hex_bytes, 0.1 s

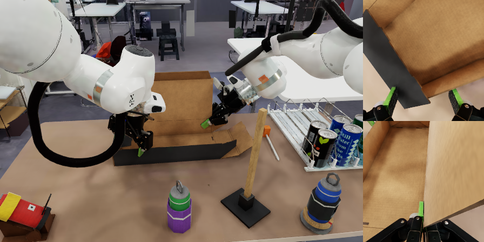R 89 522 841, -77 62 -13, -16 1 99, 4. L -172 505 666, -21 97 15, 86 25 -44, 84. Camera 564, 0 52 86, 100 0 0

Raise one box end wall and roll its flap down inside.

8057F6804800800800FFF80F8348127567EE857000
